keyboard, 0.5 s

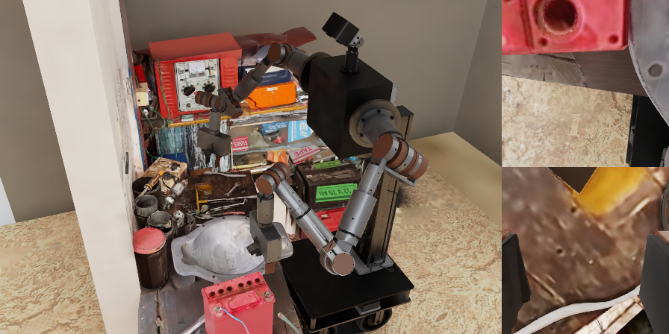R -168 1234 1839, -9 99 -10, -85 -3 53, 42. L 42 1099 1103, 1 100 -1, -34 1 94, 72. Camera 1358, 0 56 83, 100 0 0

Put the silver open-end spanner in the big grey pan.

R> d69 f22 s56 q1 l1 x1
